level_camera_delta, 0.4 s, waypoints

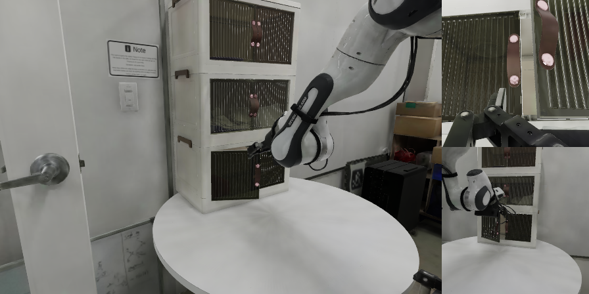R 144 258 945, -34 61 71, -91 -1 -42, 87. Camera 486, 0 23 97, 100 0 0

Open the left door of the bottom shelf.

R487496489499495499500
